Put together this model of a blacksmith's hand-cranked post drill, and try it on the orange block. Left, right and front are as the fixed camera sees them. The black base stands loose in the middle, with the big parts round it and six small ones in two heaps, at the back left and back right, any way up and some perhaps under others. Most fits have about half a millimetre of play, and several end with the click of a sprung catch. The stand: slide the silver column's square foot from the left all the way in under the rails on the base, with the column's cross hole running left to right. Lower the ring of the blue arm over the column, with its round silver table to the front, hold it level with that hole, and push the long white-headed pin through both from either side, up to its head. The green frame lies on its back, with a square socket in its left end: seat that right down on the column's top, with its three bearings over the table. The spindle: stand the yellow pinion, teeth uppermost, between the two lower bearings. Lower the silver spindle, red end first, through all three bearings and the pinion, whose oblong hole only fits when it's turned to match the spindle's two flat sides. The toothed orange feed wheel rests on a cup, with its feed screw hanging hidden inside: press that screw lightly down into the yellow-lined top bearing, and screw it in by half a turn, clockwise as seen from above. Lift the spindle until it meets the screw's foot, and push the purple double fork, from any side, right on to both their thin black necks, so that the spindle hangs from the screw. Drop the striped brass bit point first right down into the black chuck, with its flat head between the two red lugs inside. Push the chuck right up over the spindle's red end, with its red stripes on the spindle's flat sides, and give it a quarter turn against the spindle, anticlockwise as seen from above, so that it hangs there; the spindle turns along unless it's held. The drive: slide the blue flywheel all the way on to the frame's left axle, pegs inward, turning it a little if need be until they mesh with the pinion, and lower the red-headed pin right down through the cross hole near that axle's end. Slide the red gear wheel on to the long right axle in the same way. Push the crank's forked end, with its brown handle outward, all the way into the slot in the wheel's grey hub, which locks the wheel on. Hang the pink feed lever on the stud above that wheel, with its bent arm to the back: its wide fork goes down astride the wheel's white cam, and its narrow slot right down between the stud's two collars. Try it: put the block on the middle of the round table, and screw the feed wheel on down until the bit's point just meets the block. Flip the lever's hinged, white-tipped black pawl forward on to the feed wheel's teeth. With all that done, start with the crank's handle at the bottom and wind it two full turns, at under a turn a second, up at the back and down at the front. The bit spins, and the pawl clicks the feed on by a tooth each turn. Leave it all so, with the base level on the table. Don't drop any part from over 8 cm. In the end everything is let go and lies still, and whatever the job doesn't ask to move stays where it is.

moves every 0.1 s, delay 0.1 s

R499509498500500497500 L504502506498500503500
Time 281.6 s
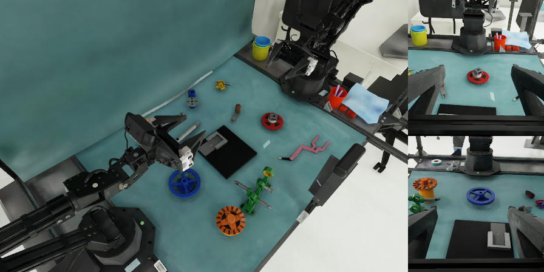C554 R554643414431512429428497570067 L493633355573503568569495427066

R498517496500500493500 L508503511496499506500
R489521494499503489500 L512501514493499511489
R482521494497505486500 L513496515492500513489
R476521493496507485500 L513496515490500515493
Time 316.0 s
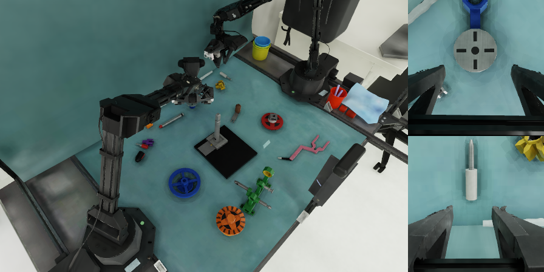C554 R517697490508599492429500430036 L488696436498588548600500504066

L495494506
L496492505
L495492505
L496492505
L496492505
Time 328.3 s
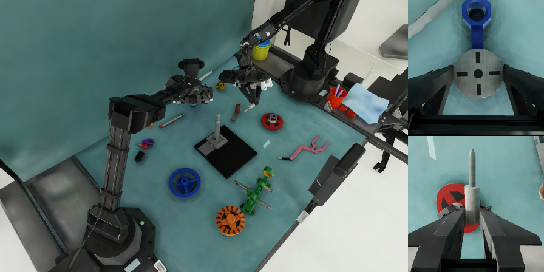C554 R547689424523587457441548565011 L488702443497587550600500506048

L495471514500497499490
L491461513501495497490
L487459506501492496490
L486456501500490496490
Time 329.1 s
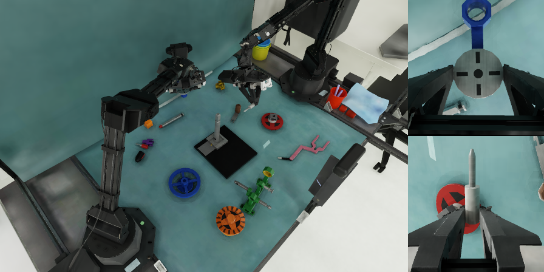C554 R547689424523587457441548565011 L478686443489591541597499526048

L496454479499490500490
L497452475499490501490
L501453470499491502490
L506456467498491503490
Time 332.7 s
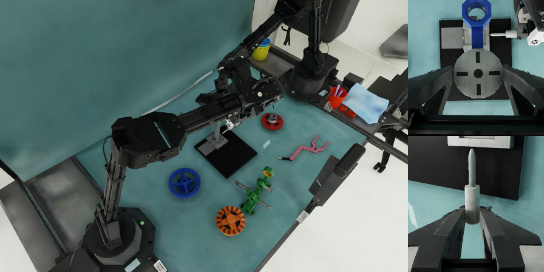C554 R528702409524587457443549566011 L521658384469587538577500564048

R499497499 L498502498
R499497499 L498501498
R500497499 L498501498
R499497499 L498501498
R500497499 L499500498
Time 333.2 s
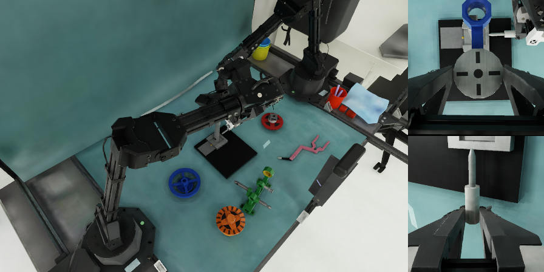C554 R528702409524587457443549566011 L521659384468587538577500564048

R500498499
R500497499
R499498500
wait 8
L499499499500500498490
L499497498499500497490
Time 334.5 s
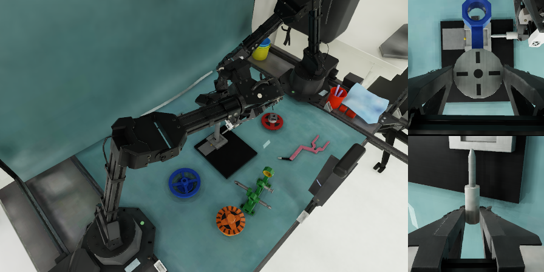C554 R528702409524587456443549566011 L520659384467587538577502564048

L498499499498500496490
L498499500498500496490
L498499502
L497497503
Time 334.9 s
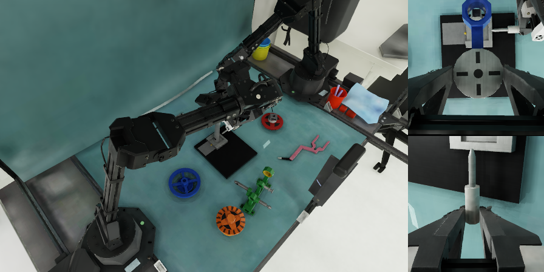C554 R527702409524587456443549566011 L521661383470588536577501563048

L497495502
L497496502
L496495503
L497496503
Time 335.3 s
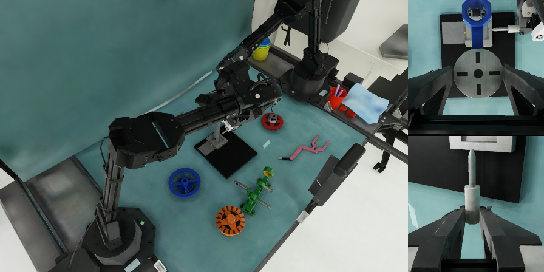C554 R527702409524587456443549566011 L521660383470589536577500564048

L499497502
hold
hold
hold
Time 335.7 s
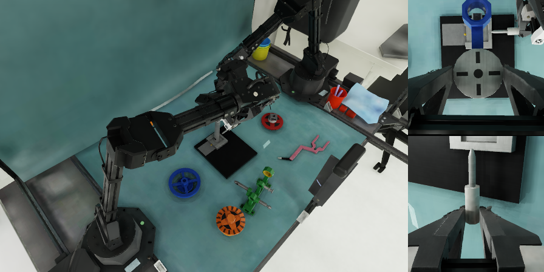C554 R527702409524587456443549566011 L520660383471589536577500564048

L501502500
L501505500
L502508501501500500490
L501508501
L500509500
L499510499
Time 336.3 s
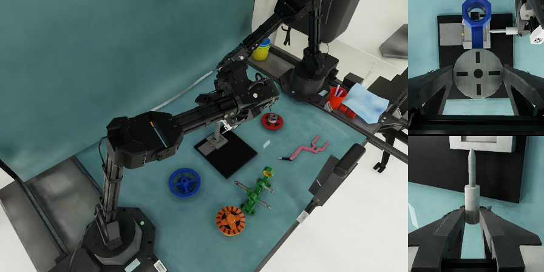C554 R527702409524587456443549566011 L520661384471589536577499563048

L499508499
L499505499
L500502499
hold
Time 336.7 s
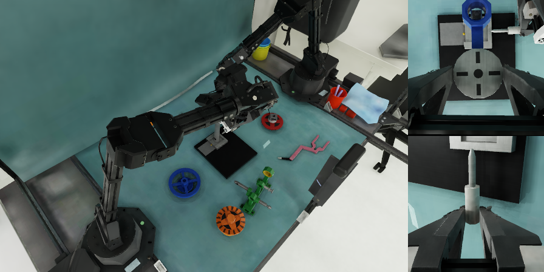C554 R527702409524587456443549566011 L520663383471589536577499563048

hold
hold
hold
L501504500
L502507500
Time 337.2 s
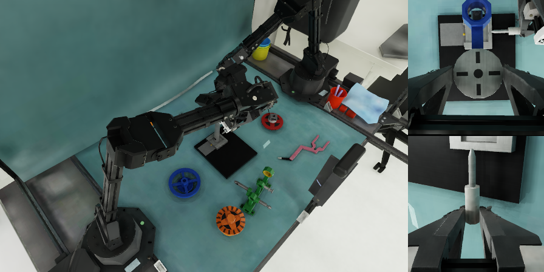C554 R527702409524587456443549566011 L520663383471588536577499564048

L502508501
L502510500
L501512500
L501512500
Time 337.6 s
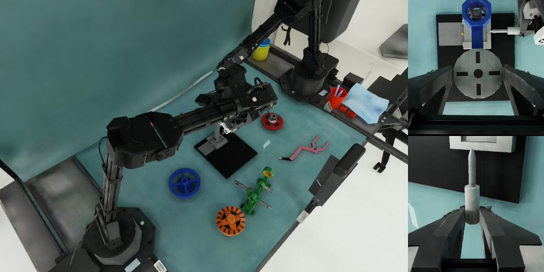C554 R527702409524587456443549566011 L520665384471589537577498564048

L501514501
L501514500
L501514500
L501515500
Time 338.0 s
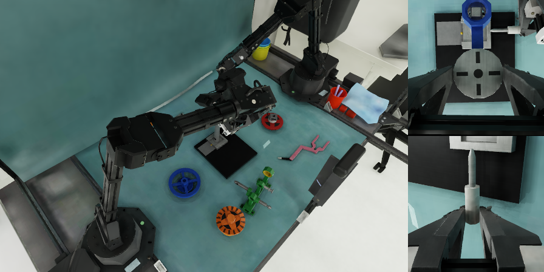C554 R527702409524587456443549566011 L520667384472589537577498564048

L501515500
L501516500
L501516500
L501517500
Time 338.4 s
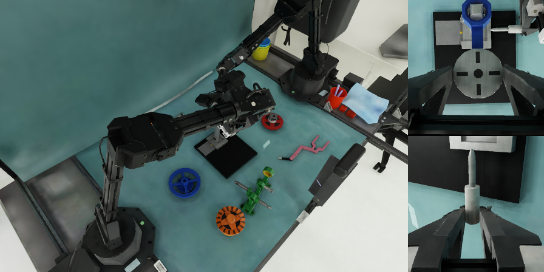C554 R527702409524587456443549566011 L520669384472589537577497564048

L501515500
L502517499
L502517499
L501517500
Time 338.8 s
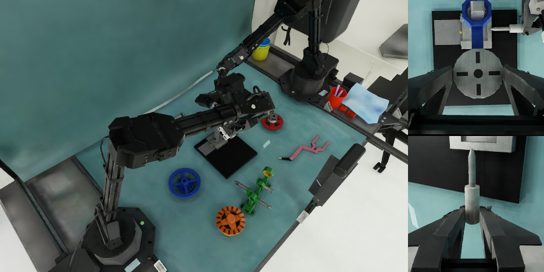C554 R527702409524587456443549566011 L520671384472588537577497564048

L501517500
L501517500
L501517500
L501519500
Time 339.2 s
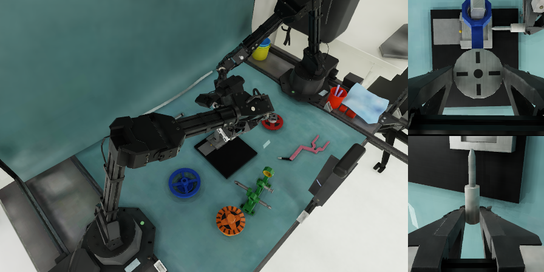C554 R527702409524587456443549566011 L520673384472588538577497564048

L502519500
L501519500
L500500500500500500490
L500500500
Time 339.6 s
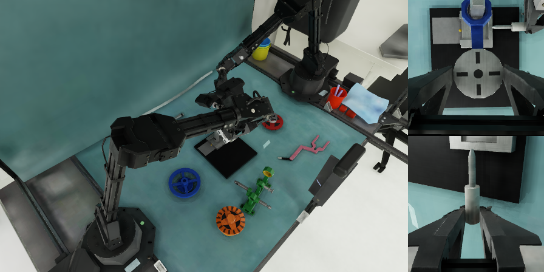C554 R527702409524587456443549566011 L520674383472588538577497564048

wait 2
L501502500498500500490
L500502501496501499490
L502501501496501498490
L503499503497500498490
L505500503497501498490
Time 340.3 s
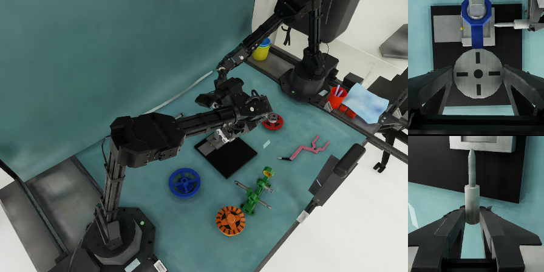C554 R527702409524587456443549566011 L520675383473590535577499564048

L504501503497501498490
L503505502
L503508501
L501511501499500500490
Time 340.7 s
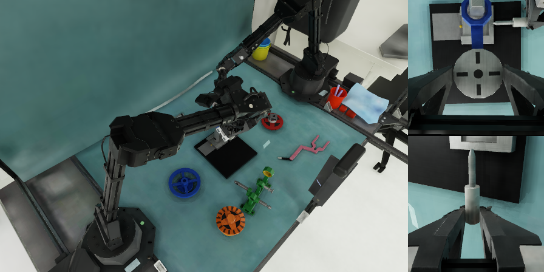C554 R527702409524587456443549566011 L520675384474591533577499563048

L500513500
L500513500
L500514501
L500515500
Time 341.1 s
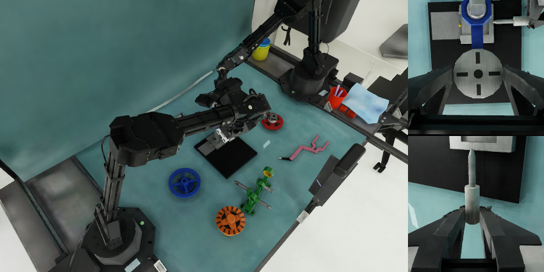C554 R527702409524587456443549566011 L520676383475591533577498563048

L501514501
L500516501
L500517501
L500515501
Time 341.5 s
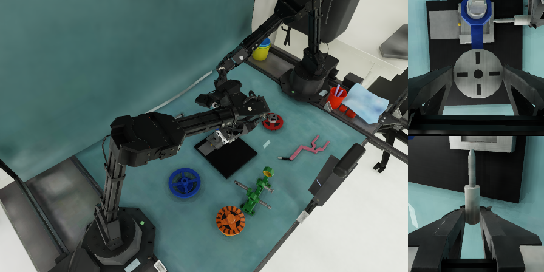C554 R527702409524587456443549566011 L520679383475591533577498563048

L500514501
L500515501
L500515501
L500515501
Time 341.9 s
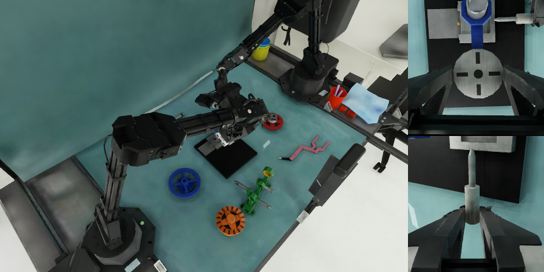C554 R527702409524587456443549566011 L520681383475591533577498563048

L500515501
L500514501
L500514501
L500515501
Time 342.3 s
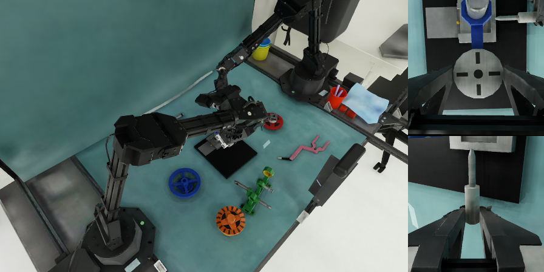C554 R527702409524587456443549566011 L520684383475591533577498564048

L500515501
L500515501
L500515501
L500515501
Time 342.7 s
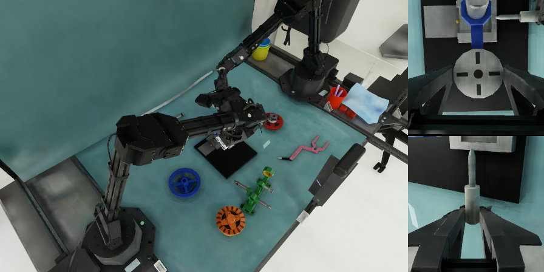C554 R527702409524587456443549566011 L520686383475591533577498564048

L500516501
L500515501
L500515501
L500514501
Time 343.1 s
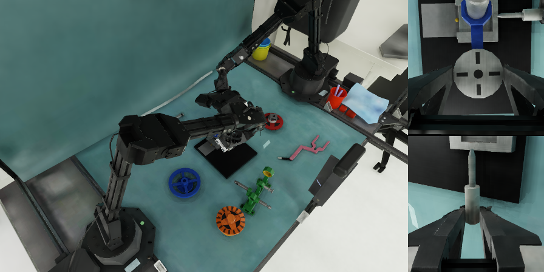C554 R527702409524587456443549566011 L520689383475591532577498564048

L500515501
L500514501
L500514501
L500515501
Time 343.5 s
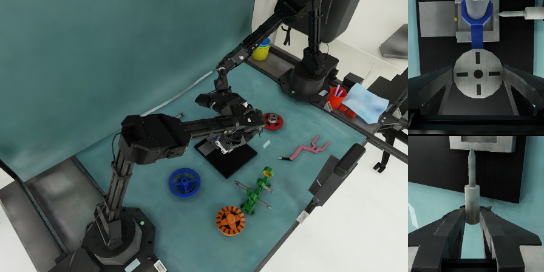C554 R527702409524587456443549566011 L520691383475591532577498564048

L499514501
L499514501500500502490
L499514500
L499513500
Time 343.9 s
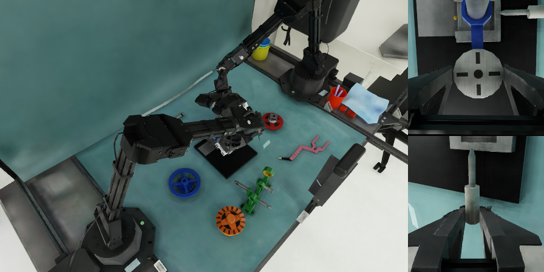C554 R527702409524587456443549566011 L520694384475591533577498564048

L499511499
L499508500
L499508499
L500507500
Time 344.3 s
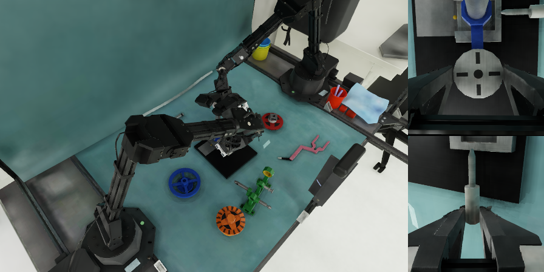C554 R527702409524587456443549566011 L520695384475591533577498564048

L499507499
L499506500
L499503499
hold
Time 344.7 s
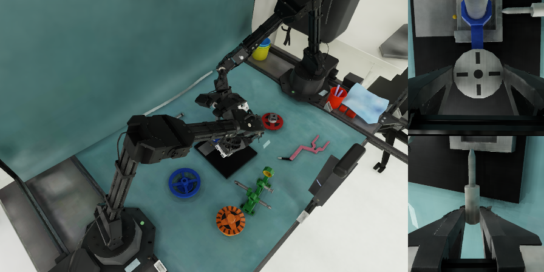C554 R527702409524587456443549566011 L520696383474591533577499564048

hold
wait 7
R498500498
R496500496499501500490
R495500494
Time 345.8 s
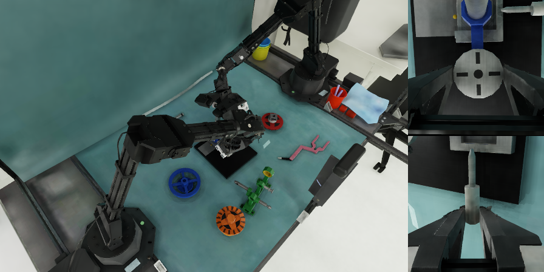C554 R527701408523587456442549566011 L520697383474591533577499564048

R495501493
R496503492
R500505494
R499505494
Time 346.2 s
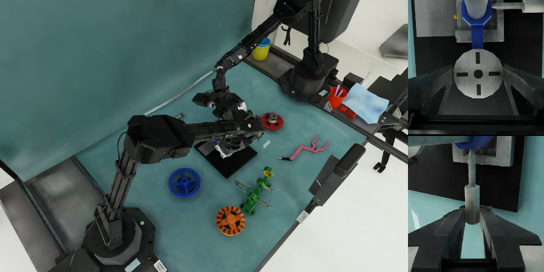C554 R525700407522587455443549566011 L520697383473591532577500564048

R497505493
R496505493
R500500500500500500490 L502499502
R500500500 L503499503
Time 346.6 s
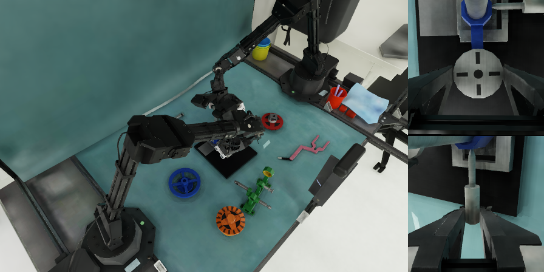C554 R524701406523587456443549566011 L519697383472591532576501564048

L503499503
L503498503
R505501504 L502498503
R508502507 L503498502
R508501507 L501499502
R508504507499500500490
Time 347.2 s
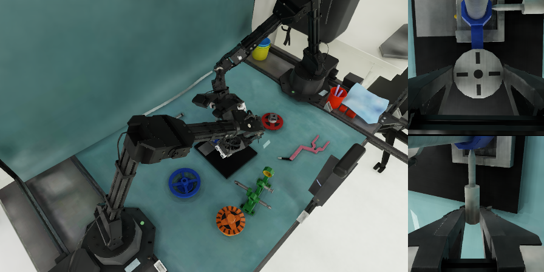C554 R525701407522587456443548566011 L520696383474591533577499564048

R508506507498499500490
R507506507
R503504503
R500502499
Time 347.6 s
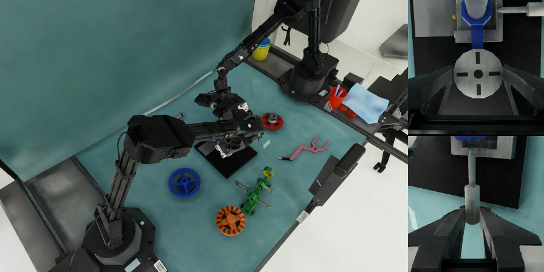C554 R526702408522586454442549565011 L520696383474591533577499564048

R498502497
R498502498
R499503498
R500505498501499499490
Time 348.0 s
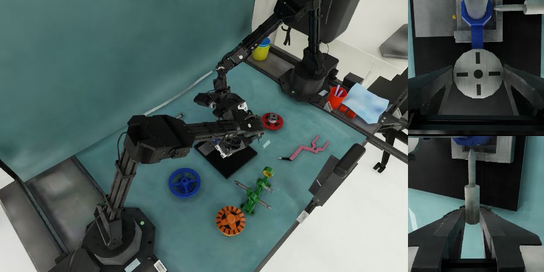C554 R525701407521586454441549565011 L520696383474591533577499564048

R501505498
R502505498
R502506499
R502506500
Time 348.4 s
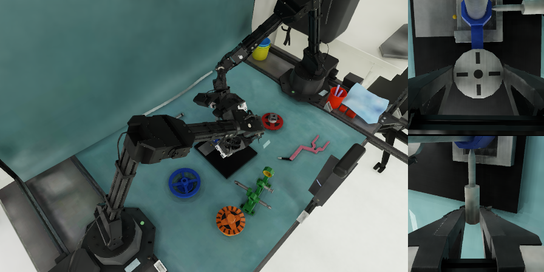C554 R525701407521586454441548564011 L520696383474591533577499564048

R502505500
R502504499
R502502499
hold
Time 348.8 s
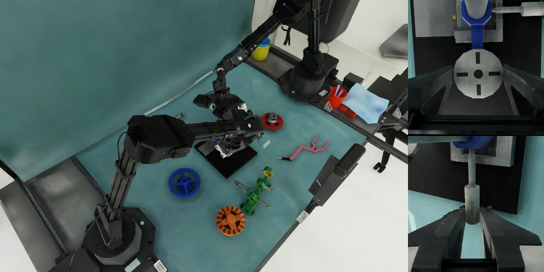C554 R525702407522586455441549564011 L520696383474591533577499564048

hold
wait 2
R505501503501500498490
R508502506502500497490
R510502507502500496490
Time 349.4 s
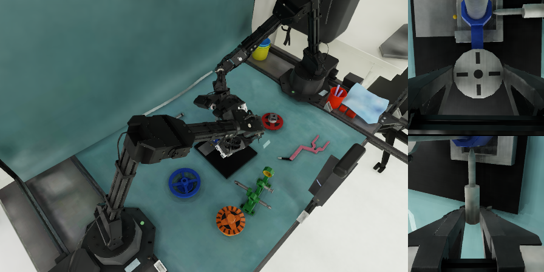C554 R526703407523587456442549565011 L520696383474591533577499564048

R509502506501500497490
R505501503
R501499501500501500490
R498499499
